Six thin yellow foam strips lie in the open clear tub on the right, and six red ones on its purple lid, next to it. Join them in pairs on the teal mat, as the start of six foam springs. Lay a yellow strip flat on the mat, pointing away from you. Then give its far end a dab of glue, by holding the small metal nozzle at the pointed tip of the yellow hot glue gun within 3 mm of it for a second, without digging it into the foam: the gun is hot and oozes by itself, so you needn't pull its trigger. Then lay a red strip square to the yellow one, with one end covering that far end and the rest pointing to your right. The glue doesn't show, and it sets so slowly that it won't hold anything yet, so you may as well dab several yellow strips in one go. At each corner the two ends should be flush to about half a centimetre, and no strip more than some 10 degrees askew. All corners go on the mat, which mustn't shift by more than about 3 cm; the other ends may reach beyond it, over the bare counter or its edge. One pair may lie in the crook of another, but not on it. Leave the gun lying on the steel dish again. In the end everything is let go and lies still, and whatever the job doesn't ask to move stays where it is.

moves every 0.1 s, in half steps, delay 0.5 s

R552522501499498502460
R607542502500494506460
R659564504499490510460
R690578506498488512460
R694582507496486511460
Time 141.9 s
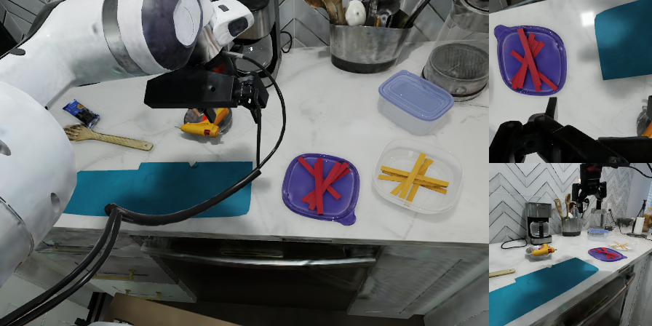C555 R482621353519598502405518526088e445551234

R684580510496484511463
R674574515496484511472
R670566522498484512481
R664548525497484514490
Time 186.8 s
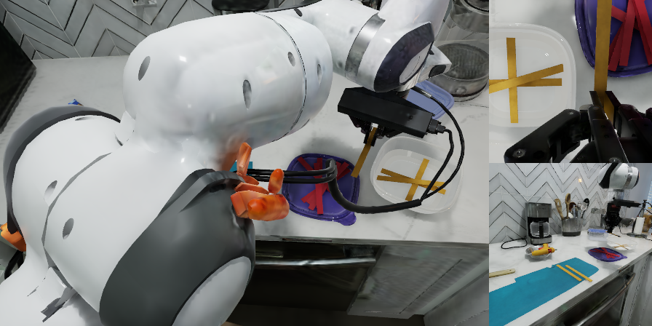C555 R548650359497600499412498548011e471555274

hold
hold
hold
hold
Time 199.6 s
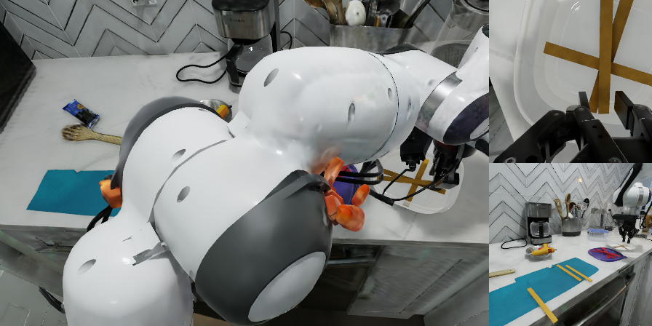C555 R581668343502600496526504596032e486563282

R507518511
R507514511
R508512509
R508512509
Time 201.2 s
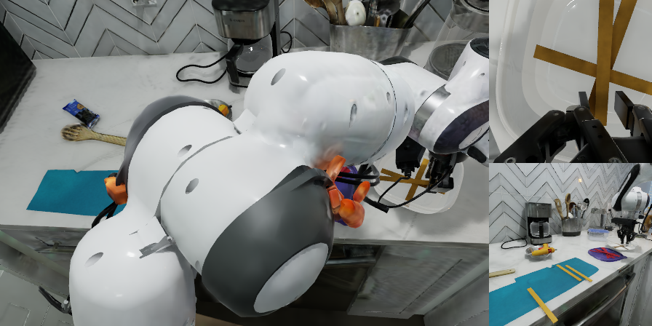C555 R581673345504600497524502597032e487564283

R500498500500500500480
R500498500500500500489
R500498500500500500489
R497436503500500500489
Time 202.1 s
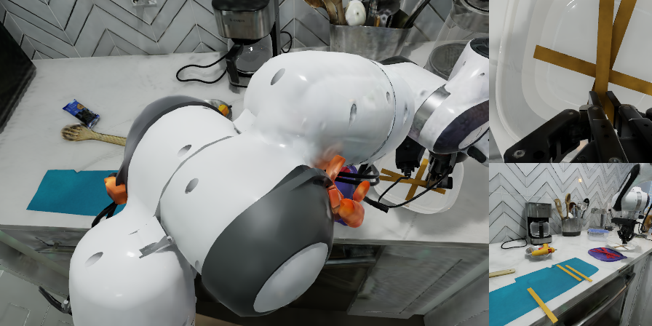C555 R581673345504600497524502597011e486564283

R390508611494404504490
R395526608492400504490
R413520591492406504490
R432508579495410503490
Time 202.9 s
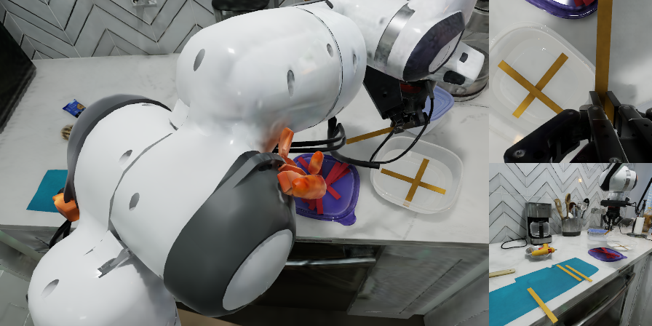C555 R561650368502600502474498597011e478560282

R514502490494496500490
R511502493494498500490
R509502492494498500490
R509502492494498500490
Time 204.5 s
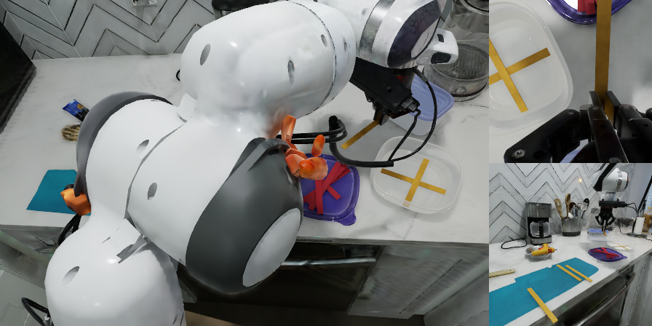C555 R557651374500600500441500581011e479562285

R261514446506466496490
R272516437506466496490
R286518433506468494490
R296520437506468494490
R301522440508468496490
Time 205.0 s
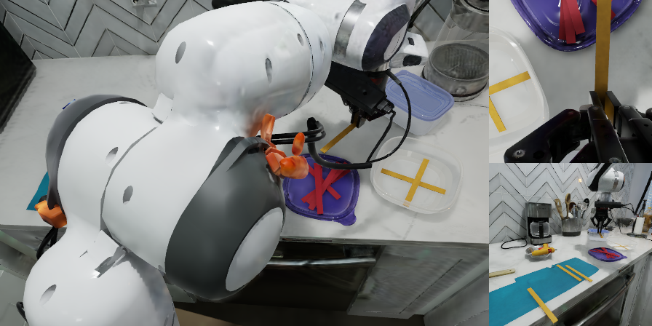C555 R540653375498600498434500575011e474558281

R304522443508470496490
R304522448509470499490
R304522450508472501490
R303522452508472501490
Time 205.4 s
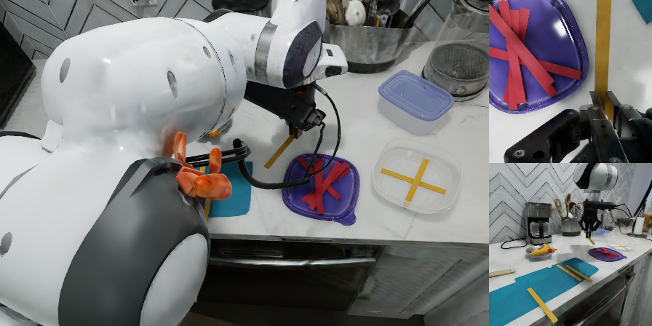C555 R506655371498600497421501561011e460552269

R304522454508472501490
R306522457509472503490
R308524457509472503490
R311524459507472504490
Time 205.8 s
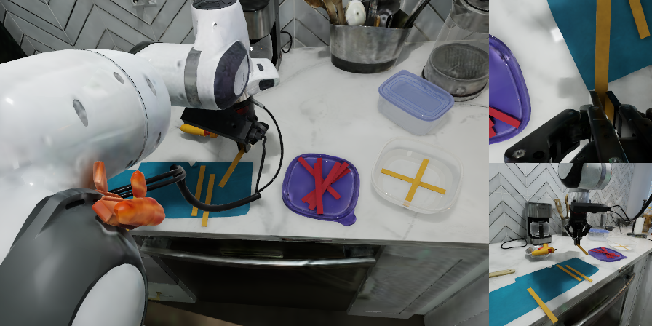C555 R476658366501600496411502545011e451550258

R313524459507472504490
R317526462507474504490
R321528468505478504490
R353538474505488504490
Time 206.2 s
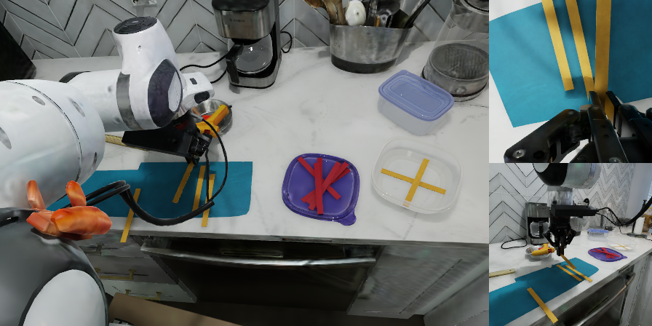C555 R446660361501600497404502528011e446550251

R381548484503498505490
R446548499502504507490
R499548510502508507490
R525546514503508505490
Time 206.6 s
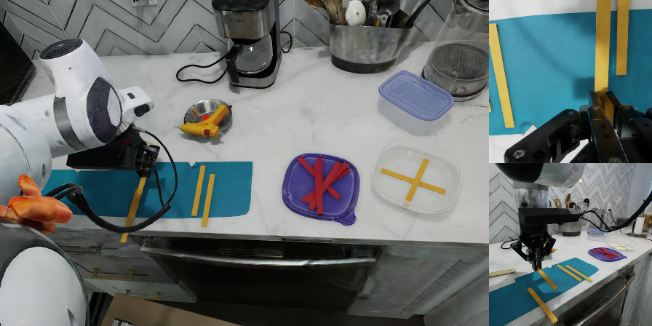C555 R417662355502600498401502510011e443550249

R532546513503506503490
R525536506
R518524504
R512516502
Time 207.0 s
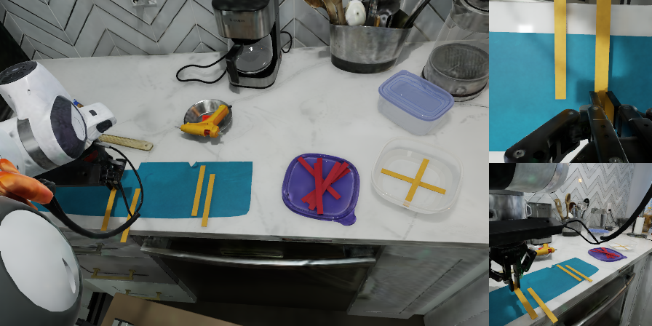C555 R401667351502600499400502505011e442550252

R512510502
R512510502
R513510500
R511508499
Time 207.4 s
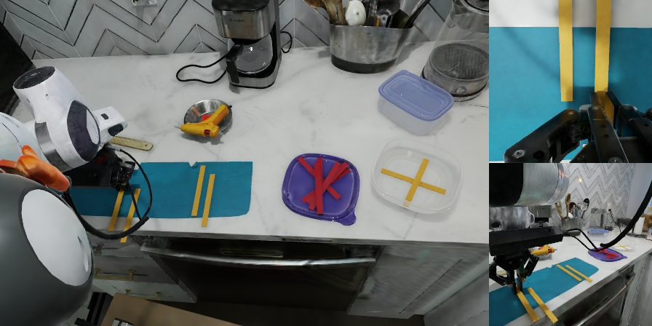C555 R403672353501600498400501507011e442550256

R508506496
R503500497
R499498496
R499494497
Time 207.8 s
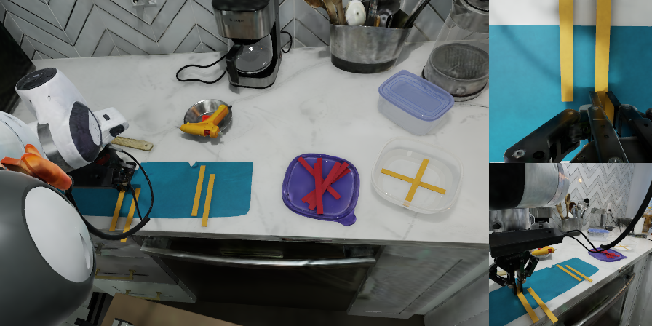C555 R403673353500600499400500507011e443550257

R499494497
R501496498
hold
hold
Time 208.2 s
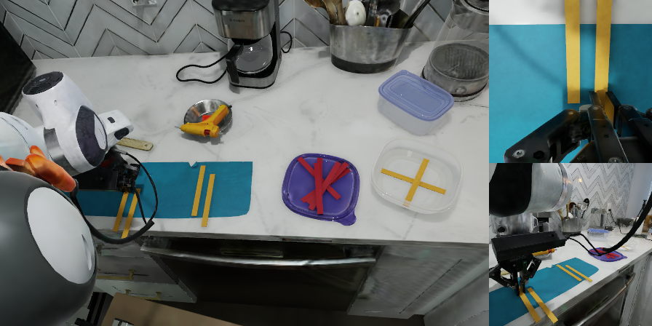C555 R405674353500600500400500508011e443550257

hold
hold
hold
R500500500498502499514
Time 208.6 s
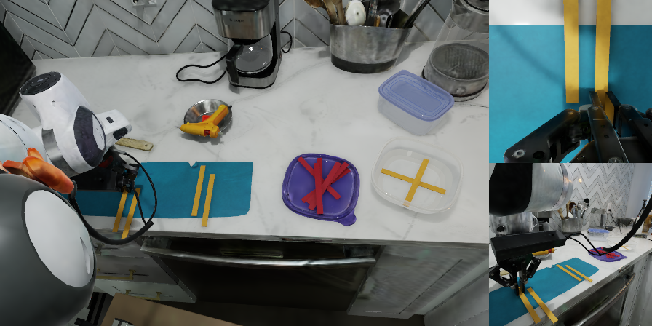C555 R405674353500600501400500507011e443550256

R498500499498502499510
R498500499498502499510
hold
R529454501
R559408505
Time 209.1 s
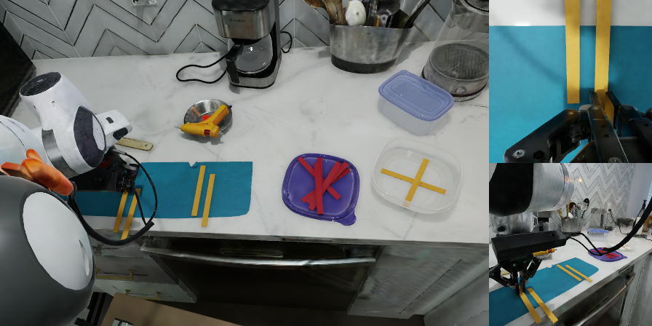C555 R405674353500600501400500507011e443550256

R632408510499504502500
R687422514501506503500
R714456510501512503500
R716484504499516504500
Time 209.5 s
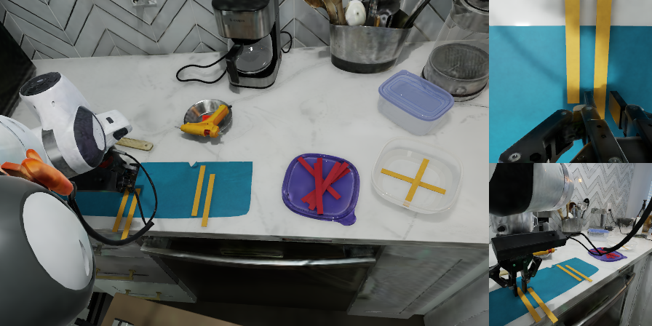C555 R405673353500600501400500508021e443550255

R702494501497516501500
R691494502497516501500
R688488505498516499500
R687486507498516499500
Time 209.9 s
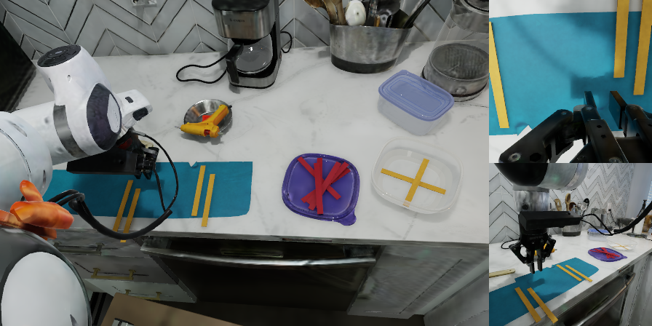C555 R419663355501600501400501509021e444550248

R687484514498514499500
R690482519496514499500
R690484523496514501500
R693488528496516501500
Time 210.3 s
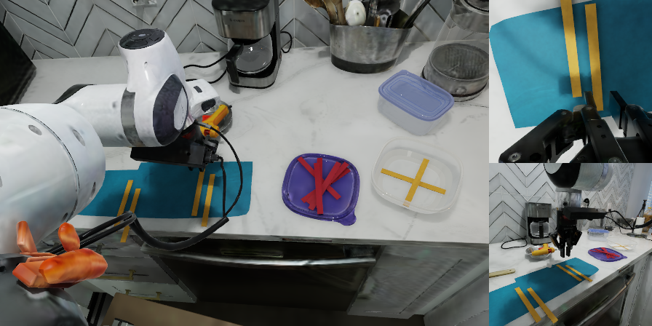C555 R456660357500600501402499520021e447550245

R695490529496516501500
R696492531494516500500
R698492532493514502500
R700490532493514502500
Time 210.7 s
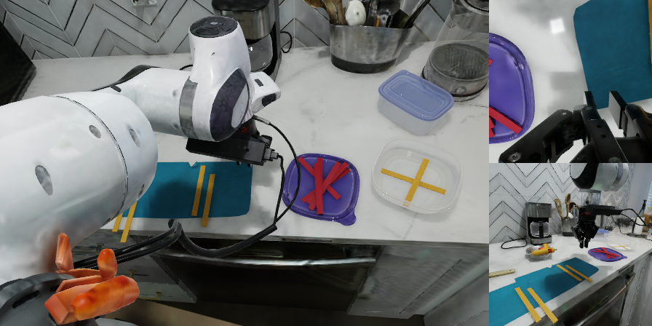C555 R484657356500600502404500529021e450549248

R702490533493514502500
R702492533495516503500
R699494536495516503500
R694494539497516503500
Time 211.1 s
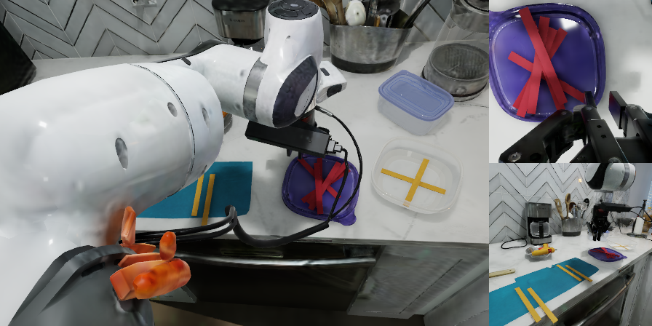C555 R512654358501600503408500538021e457550257

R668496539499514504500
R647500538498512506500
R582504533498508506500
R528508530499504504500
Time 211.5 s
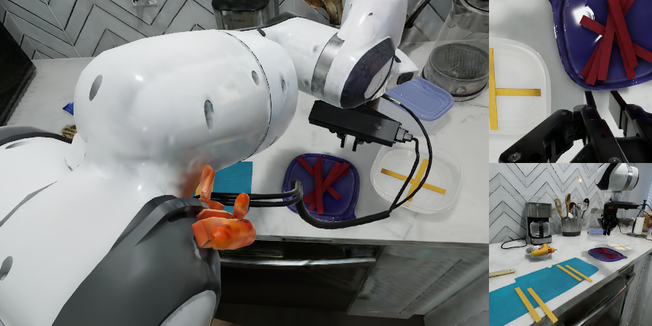C555 R541651359502600501411501546021e466553269

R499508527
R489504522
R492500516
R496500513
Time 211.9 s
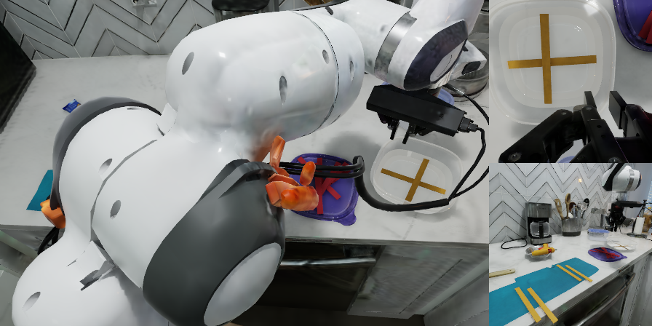C555 R563650360502600500415502553021e476558279

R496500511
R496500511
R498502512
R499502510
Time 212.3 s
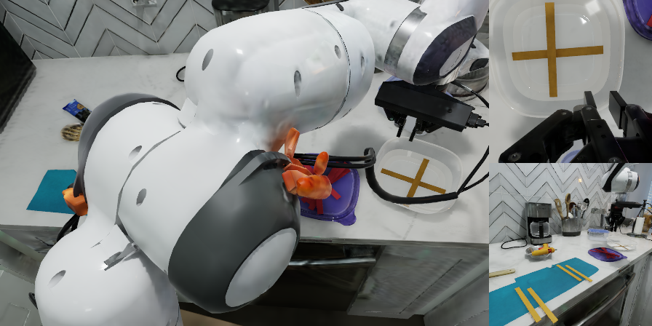C555 R567651362502600499416502554021e479560282

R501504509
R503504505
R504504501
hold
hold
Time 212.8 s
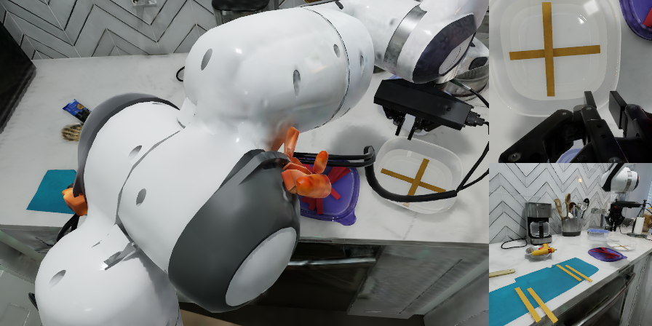C555 R566650363501600499416501554021e479560282

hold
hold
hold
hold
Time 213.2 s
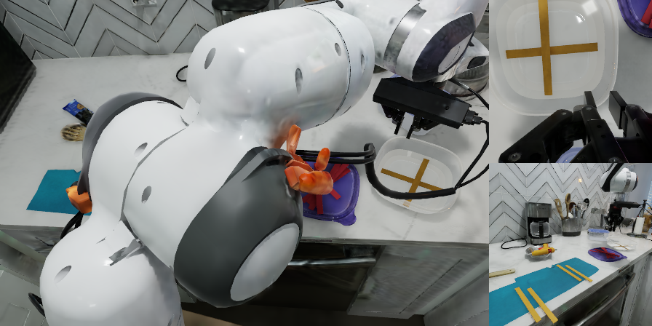C555 R566651364501600499416501555021e480561283

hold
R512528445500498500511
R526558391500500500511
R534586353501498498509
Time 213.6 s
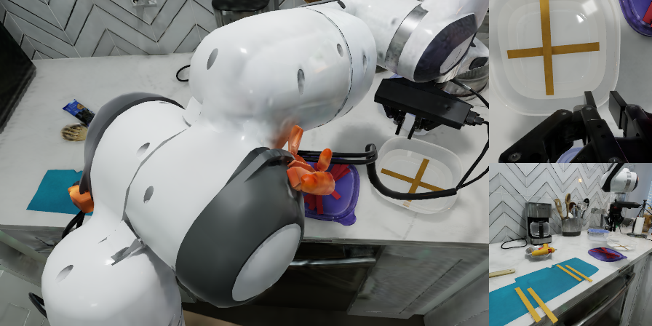C555 R567651364501600499416501555021e480561283

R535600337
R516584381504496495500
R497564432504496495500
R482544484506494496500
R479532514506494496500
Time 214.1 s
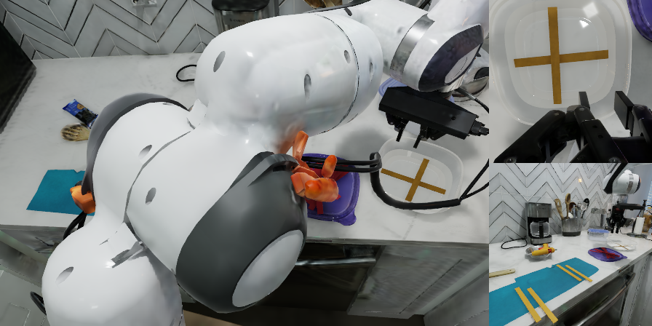C555 R568653360500600499417500555032e481561283

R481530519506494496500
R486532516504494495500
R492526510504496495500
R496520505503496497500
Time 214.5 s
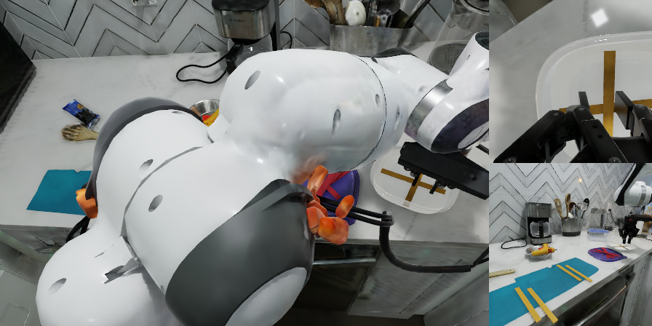C555 R574668340499600497418501557033e482560278

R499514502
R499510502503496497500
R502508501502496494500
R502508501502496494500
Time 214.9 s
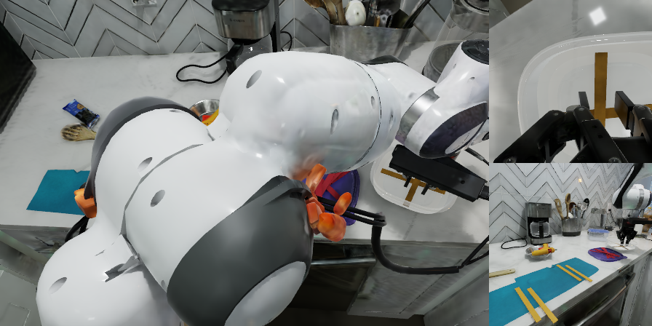C555 R572672342499600499417500556033e482560279

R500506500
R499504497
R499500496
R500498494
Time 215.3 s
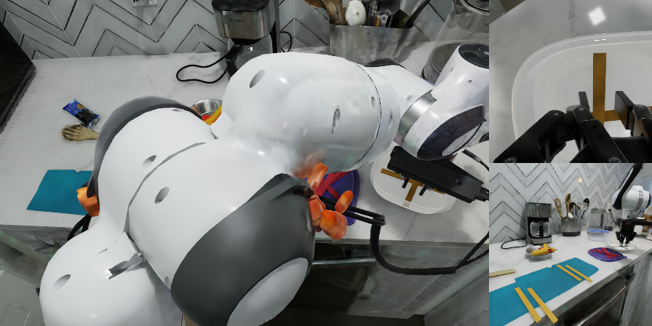C555 R572673343499600499417500556033e482560280

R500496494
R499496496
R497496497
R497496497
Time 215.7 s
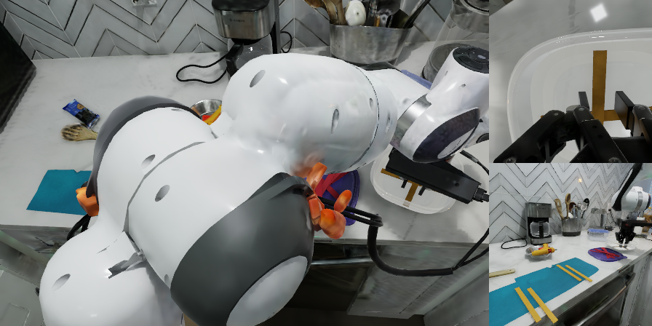C555 R572674344501600500416501555033e482560280

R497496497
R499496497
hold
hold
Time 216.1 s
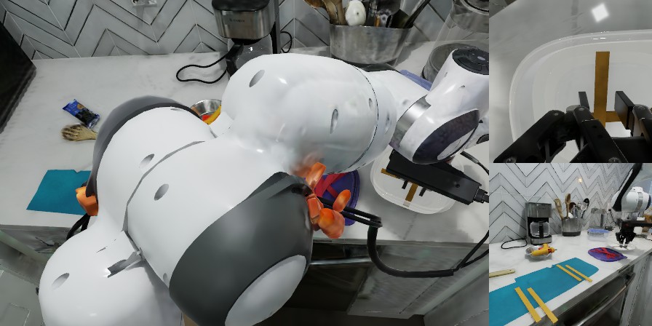C555 R572674343501600500416501554033e482560280

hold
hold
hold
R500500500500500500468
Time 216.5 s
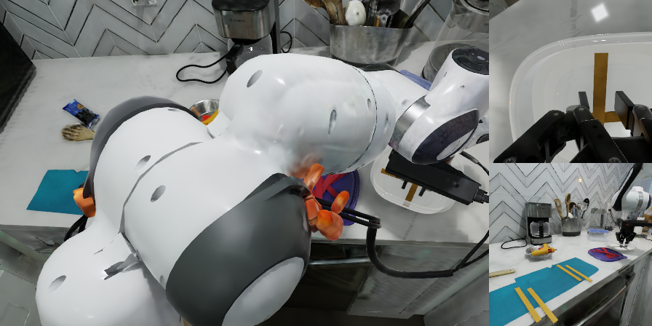C555 R572674343502600500416501554033e482560279

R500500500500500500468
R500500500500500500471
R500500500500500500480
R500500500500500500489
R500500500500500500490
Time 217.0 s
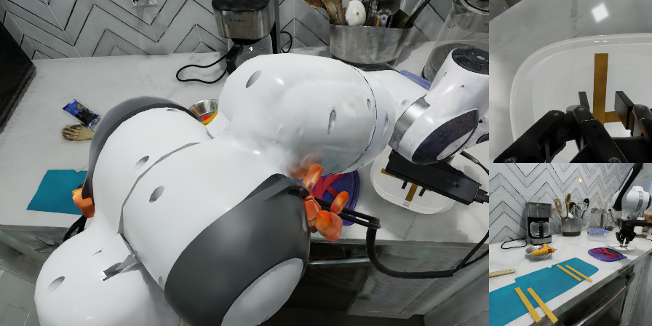C555 R572674343502600500416502554033e481560279

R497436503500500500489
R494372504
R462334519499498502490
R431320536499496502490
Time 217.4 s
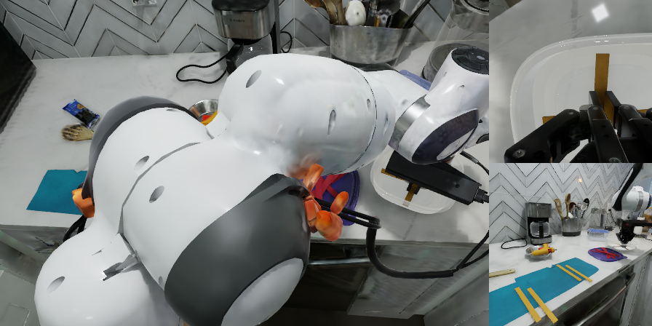C555 R572674343502600500416502554011e481560279

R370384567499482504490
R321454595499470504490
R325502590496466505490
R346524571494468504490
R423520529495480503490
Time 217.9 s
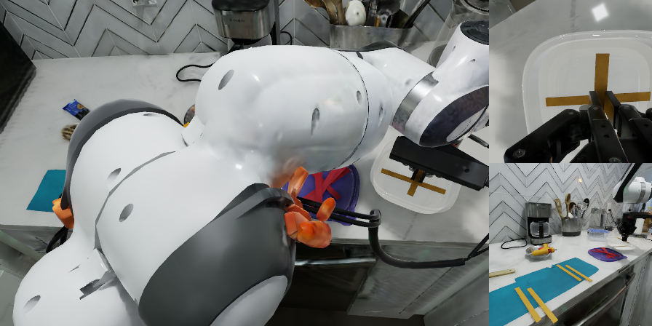C555 R571663343502600500415502553011e479558276

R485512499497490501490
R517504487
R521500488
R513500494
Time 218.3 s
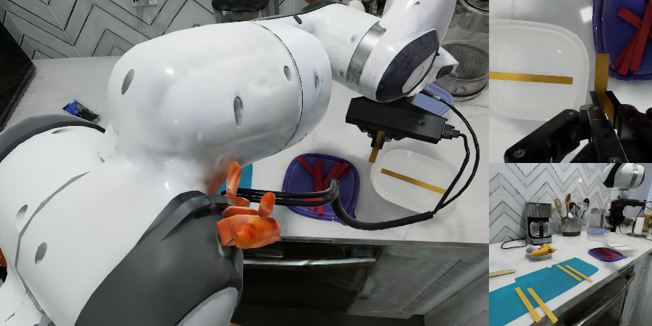C555 R551648356501600502409500541011e469553270

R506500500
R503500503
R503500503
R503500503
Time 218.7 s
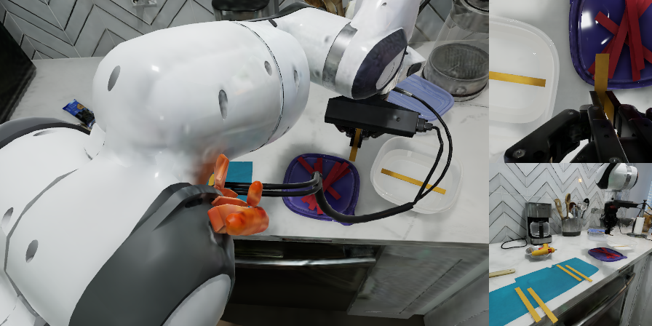C555 R541651359500600499405500533011e467553270

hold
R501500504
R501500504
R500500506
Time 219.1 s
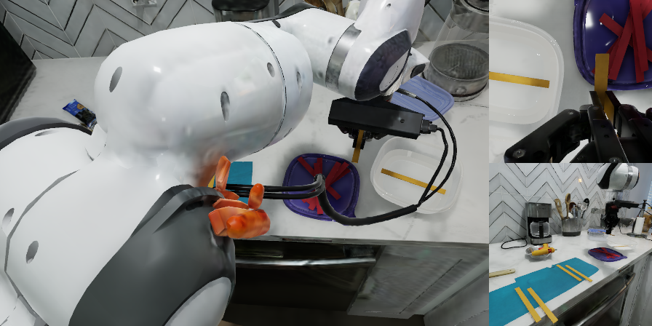C555 R542651358500600499405500532011e467553270

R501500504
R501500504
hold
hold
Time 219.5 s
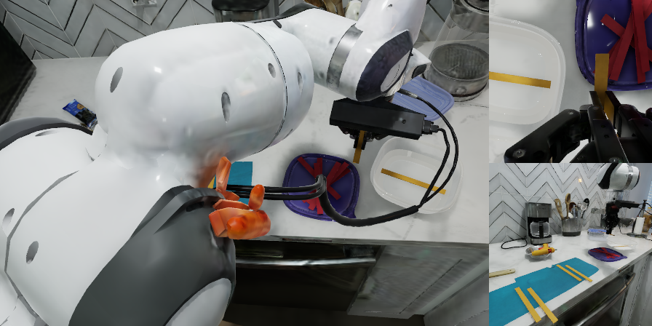C555 R542651358500600499405500532011e467553270

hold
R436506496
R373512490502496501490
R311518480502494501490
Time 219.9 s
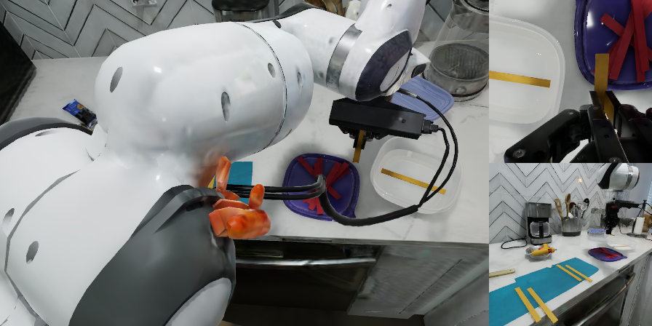C555 R542651358500600499405500532011e467553270

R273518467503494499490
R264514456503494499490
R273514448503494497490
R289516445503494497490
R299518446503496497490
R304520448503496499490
